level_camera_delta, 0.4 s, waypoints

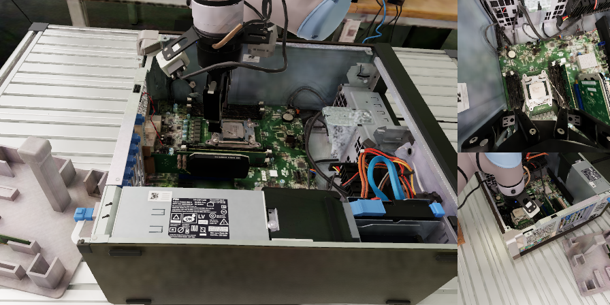R 16 435 492, 5 100 -5, -18 -4 -98, 67. Camera 492, 6 73 68, 100 -8 0

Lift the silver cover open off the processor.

R500474497500498502499
